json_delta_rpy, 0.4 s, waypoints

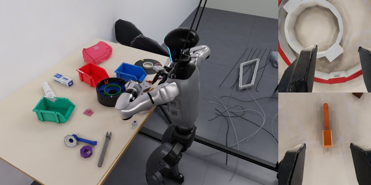R 200 -160 38, 27 65 -71, 92 -40 -1, 41. L 190 39 54, -3 -44 -90, -93 34 -13, 39. Camera -285 827 881, 40 -66 -64, -85 -52 0

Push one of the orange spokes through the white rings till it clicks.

{"right": {"position": {"x": -1.0, "y": -1.2, "z": 3.2}, "rotation": {"roll": 0.3, "pitch": -1.5, "yaw": 1.0}, "grip": 0.52}, "left": {"position": {"x": 1.7, "y": -5.6, "z": -0.5}, "rotation": {"roll": 12.4, "pitch": 3.4, "yaw": -15.3}}}
